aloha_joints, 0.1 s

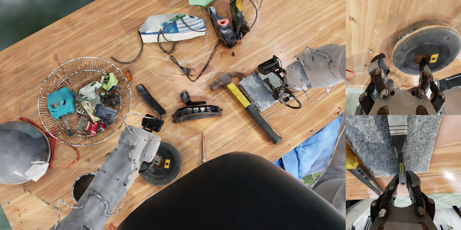R joints 19 -37 -92 -76 42 -9 18, 274 -543 29, 2 1 -100, -7 -100 -1, 18. L joints 34 -89 -6 -60 38 5 -72, 358 -15 26, 1 0 -100, -83 -56 0, 85. Camera 177 -7 1089, 23 -15 -96, -55 -84 0
[0.601, -1.556, -0.112, -1.044, 0.669, 0.089, -1.250, 0.71, 0.336, -0.642, -1.600, -1.319, 0.735, -0.164, 0.313, 0.15]

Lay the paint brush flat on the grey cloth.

[0.612, -1.571, -0.103, -1.008, 0.676, 0.082, -1.232, 0.37, 0.337, -0.647, -1.602, -1.326, 0.731, -0.155, 0.308, 0.33]
